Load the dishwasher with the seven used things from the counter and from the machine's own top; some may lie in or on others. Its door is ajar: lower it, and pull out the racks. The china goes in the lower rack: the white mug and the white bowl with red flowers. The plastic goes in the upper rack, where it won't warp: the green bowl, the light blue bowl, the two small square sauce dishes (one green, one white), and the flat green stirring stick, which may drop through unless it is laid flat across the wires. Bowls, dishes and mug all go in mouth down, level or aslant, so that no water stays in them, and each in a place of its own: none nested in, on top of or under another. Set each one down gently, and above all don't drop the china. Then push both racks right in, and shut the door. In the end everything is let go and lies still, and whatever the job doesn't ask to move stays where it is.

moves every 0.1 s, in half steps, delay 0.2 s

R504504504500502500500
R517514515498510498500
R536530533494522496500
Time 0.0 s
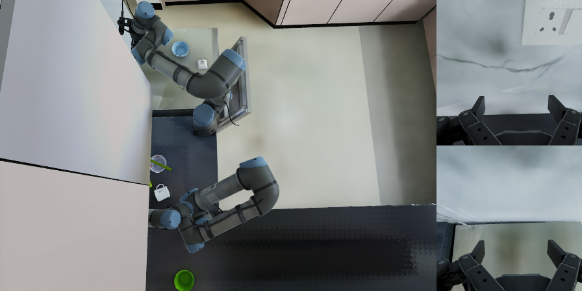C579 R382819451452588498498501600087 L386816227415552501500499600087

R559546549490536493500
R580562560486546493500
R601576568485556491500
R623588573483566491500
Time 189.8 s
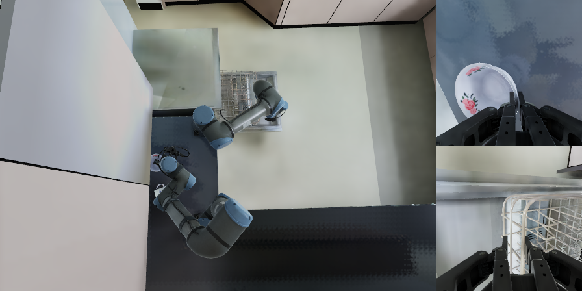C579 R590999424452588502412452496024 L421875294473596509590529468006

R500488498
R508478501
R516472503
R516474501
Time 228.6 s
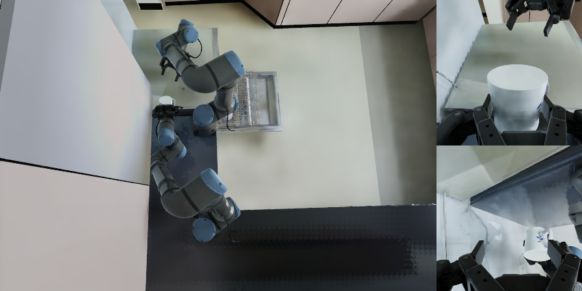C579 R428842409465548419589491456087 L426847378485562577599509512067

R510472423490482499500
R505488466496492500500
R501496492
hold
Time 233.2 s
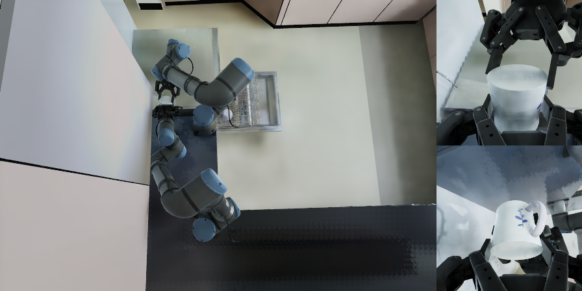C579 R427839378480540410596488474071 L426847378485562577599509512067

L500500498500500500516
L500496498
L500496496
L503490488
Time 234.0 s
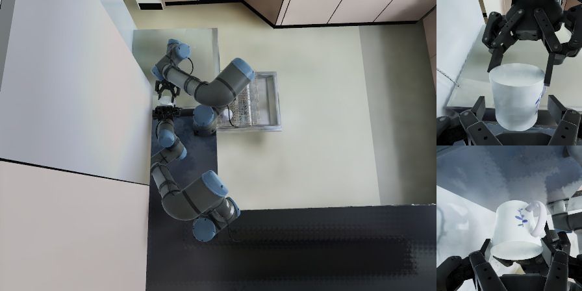C579 R427839378480540411596488474071 L427846376485562577599509512087

L504478474
L506482478
L506482476
L506482476
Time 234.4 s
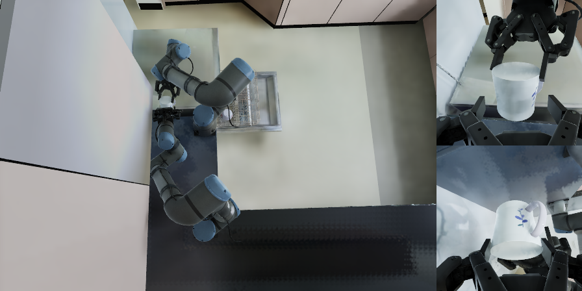C579 R427839378480540410596488474071 L427842372485562577599509512087

L504480474
L504484478
L503490486
L502496494
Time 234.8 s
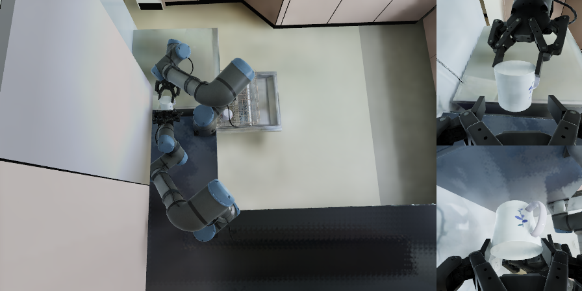C579 R427839378480540411596488474071 L428839368485562577599509512087

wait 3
R495500512502502502490
R483504541506508504490
R467508590513516509490
R455516641519524513490
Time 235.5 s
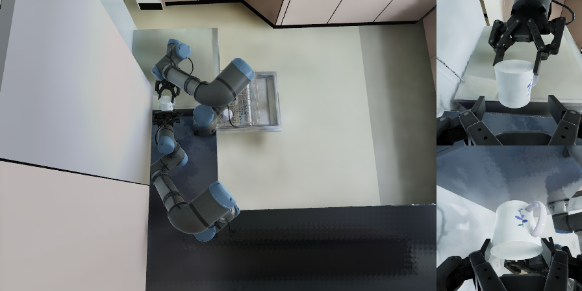C579 R426839379479540411596489473071 L429838366485562577599509512087

R457522693527532516490
R470532738533538518490
R499542779539544517490
R539552810543548515490
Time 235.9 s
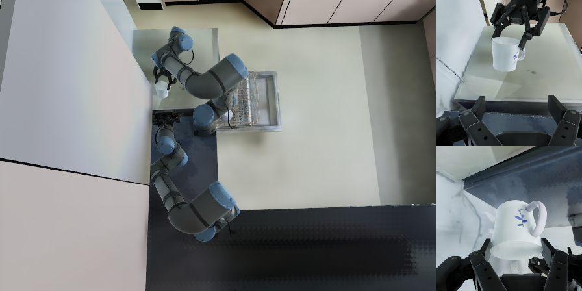C579 R419842406461549422590502457071 L429838366485562577599509512087

R539536705527532508490
R572540712530534504490
R614552739534540503490
R606546713532536502490
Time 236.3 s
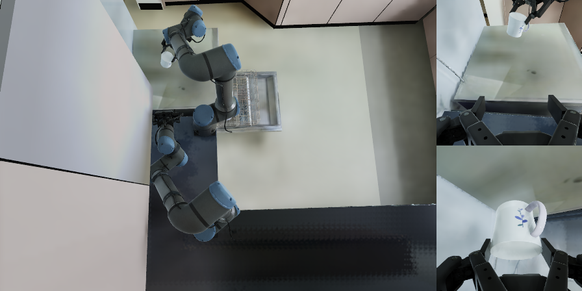C579 R424850452440560447576521438071 L429838366485562577599509512087

R634550695530534500490
R677558702534538497490
R663550679528534496490
R671550647527530494490
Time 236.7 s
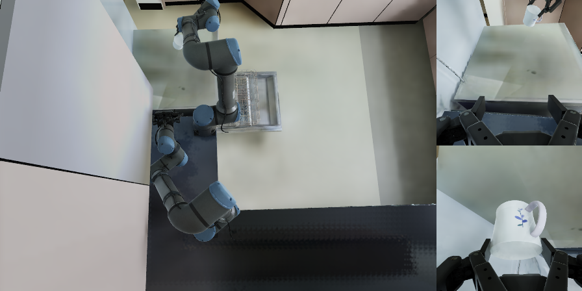C579 R445858491430567475560535428071 L429838366485562577599509512087

R696552637529532494490
R678548620525530494490
R660544584519526493490
R655540570519522491490
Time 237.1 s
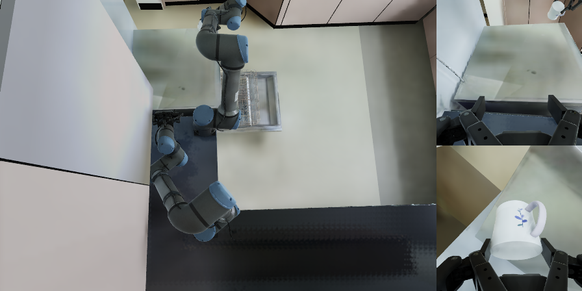C579 R480868521430572504545548425071 L429838366485562577599509512087

R685544576521526492490
R613528541512516495490
R549514518504508498490
R512506505
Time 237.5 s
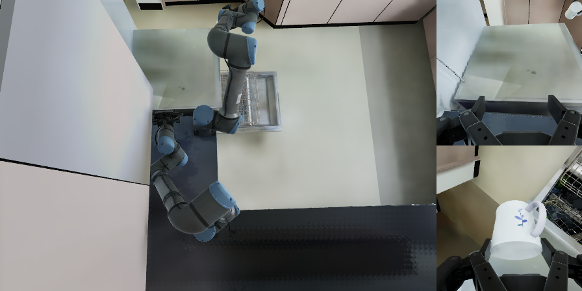C579 R508875533435573522536555425071 L429838366485562577599509512087

hold
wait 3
R504514500
R512558499494506500490
R527620494488512501490
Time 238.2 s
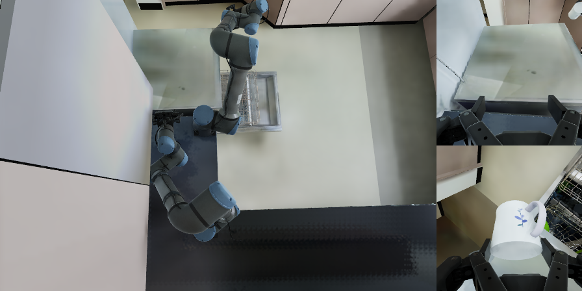C579 R512876535436573524535555424071 L429838366485562577599509512087

R537686483480518502490
R545738463476522504490
R547778439470526504490
R543802409467530506490
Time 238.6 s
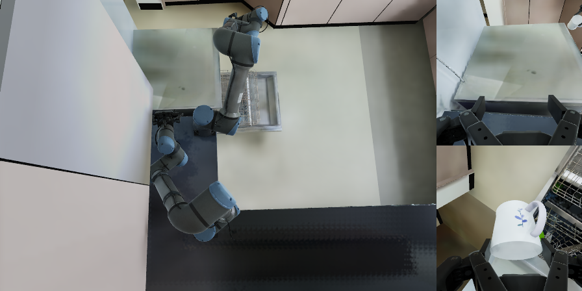C579 R517900533437575523528549418071 L429838366485562577599509512087

R525698434478520504490
R517702411478522504490
R511726382474524502490
R510698392476522502490
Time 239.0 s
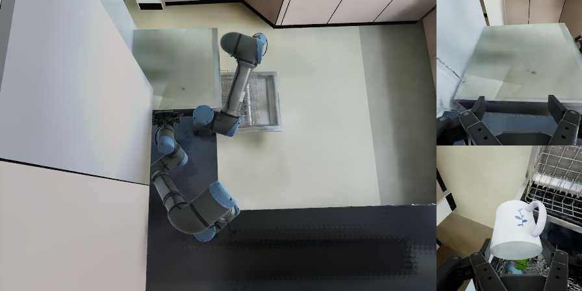C579 R523946520439576520513535407071 L429838366485562577599509512087

R499684382478520502490
R491690359476524504490
R490666371478520502490
R483640374480518502490
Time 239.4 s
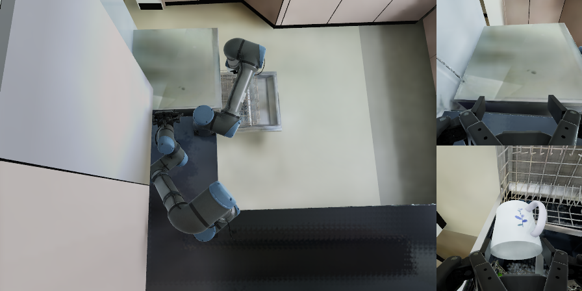C579 R524982500440578517500521402071 L429838366485562577599509512087

R478632368482518503490
R468660333478522504490
R470614367482518503490
R478568416488510501490
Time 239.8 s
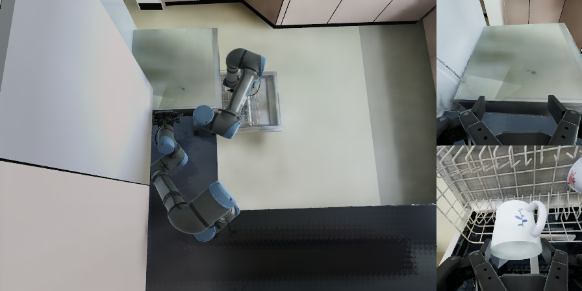C579 R521999474440579513486506401071 L429838366485562577599509512087

R491528461494504502490
R499506490
hold
hold
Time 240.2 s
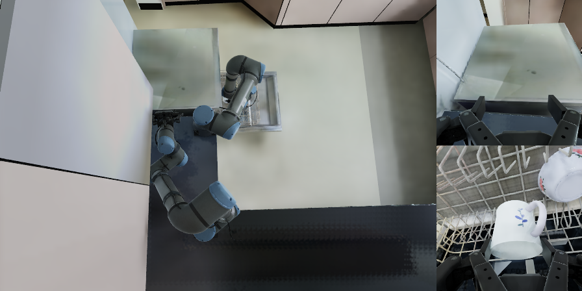C579 R518999460440580511480499402071 L429838366485562577599509512087

hold
R500510500
R500522500
R502524500
R502526498
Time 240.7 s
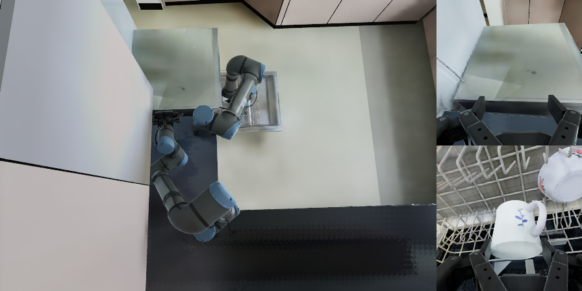C579 R518999460440579511481499402071 L429838366485562577599509512087

R502528498502500500490
R500534498
R500522498
R500522500
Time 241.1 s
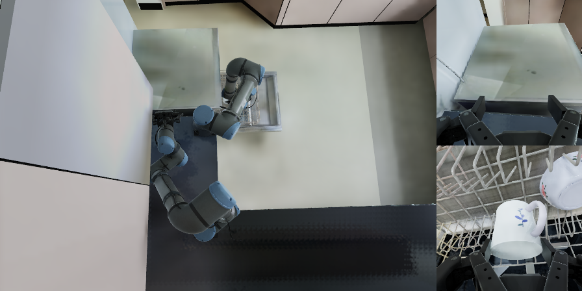C579 R518999460440579512481500402071 L429838366485562577599509512087

R500524500
R500534500
R500524500
R500524500
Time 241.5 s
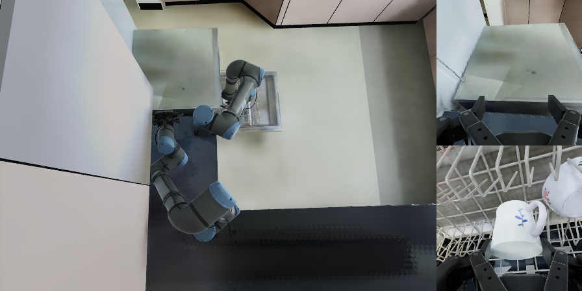C579 R518999460440579512481500402071 L429838366485562577599509512087

R500524500
R500524498
R500520498
R500520498
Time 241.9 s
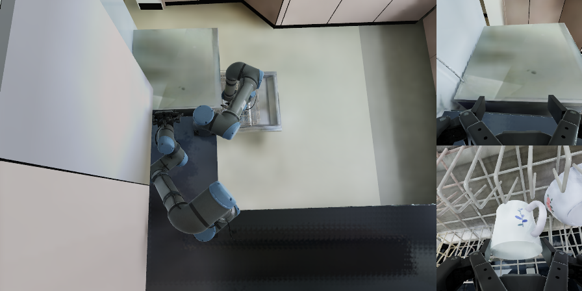C579 R518999460440579512481500402071 L429838366485562577599509512087

R500518500
R500514500
R500508500
R500506500
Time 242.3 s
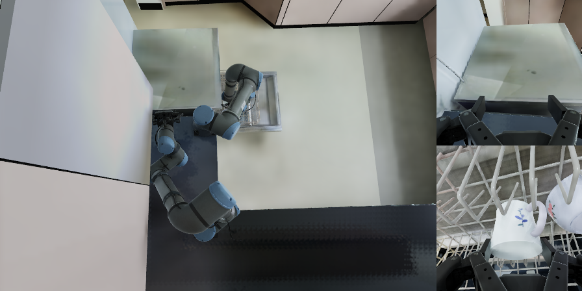C579 R518999460440579512481500402071 L429838366485562577599509512087

R498504500500500500516
R498502500500500500516
R500502500500500500516
R500500500500500500511
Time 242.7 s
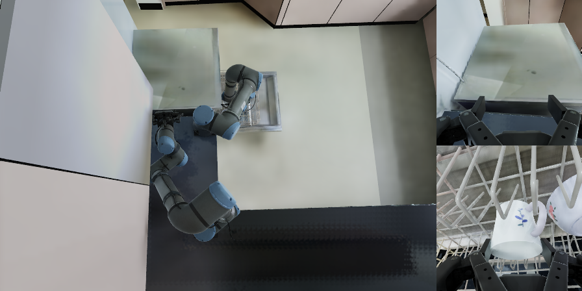C579 R518999460440579512480500402074 L429838366485562577599509512087

hold
hold
R500490500
R500480500
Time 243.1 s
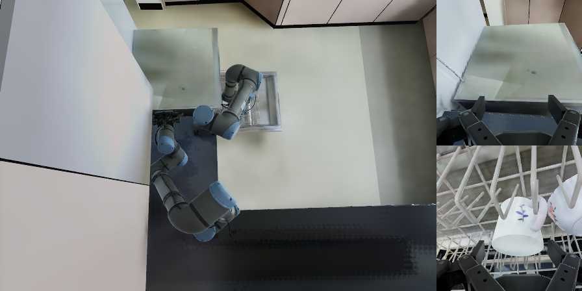C579 R518999460440579512480500402087 L429838366485562577599509512087

R502470502
R502466504
R502466504
R502466502500500500460
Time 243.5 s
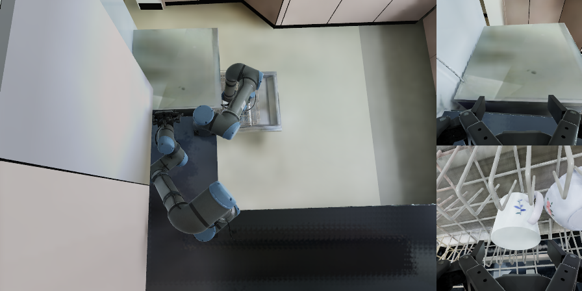C579 R518999459440579512480500402087 L429838366485562577599509512087

R502466504500500500460
R502464504500500500460
R502468504500500500460
R502480504500500500460
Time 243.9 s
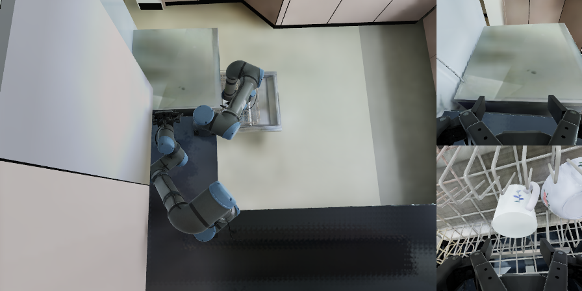C579 R518999459440579512480500402063 L429838366485562577599509512087

R502490502502500500460
R502496502502500500470
R502498502502500500485
R502498502500500498495
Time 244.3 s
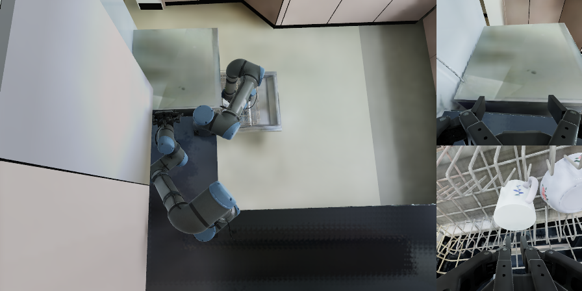C579 R518999459440579512480500402010 L429838366485562577599509512087

hold
hold
hold
hold
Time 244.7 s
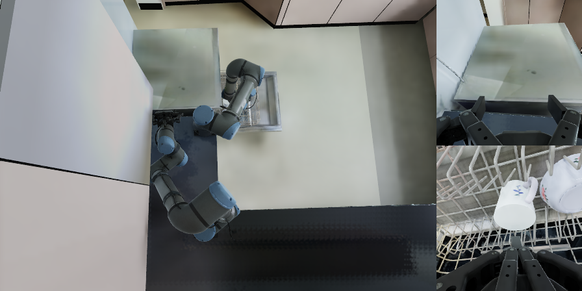C579 R518999459440579512480500402000 L429838366485562577599509512087

R517502513498506500500
R567504543492518499500
R637500578484534497500
R703488601478550494500
R747468603476558494500
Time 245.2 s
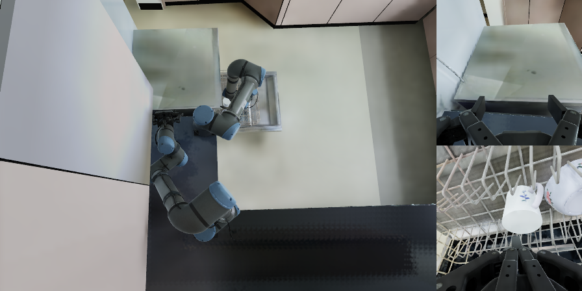C579 R525999464441580514474497404000 L429838366485562577599509512087

R766448586476562496500
R758432559478558498500
R716432532482548499500
R643450513488532499500
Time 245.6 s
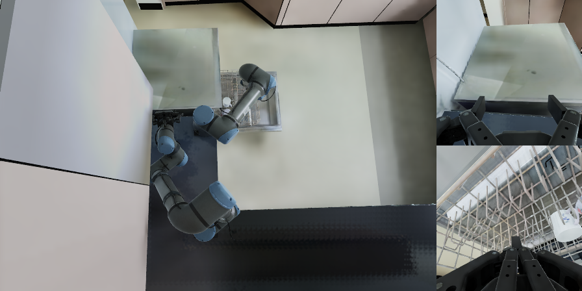C579 R568999481450584521442485420000 L429838366485562577599509512087

R564476503494514500500
R516494501
hold
hold
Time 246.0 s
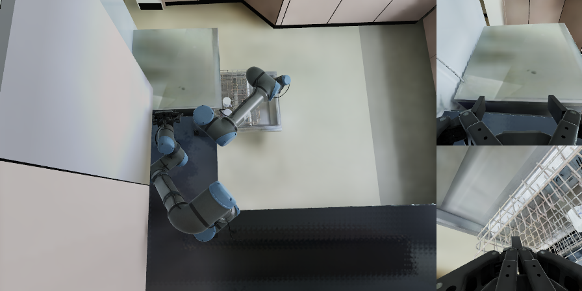C579 R592999484454586524428480433000 L429838366485562577599509512087

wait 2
R505510484496504502500
R516532445483516507500
R530560390467530516500
R534584340452542524500
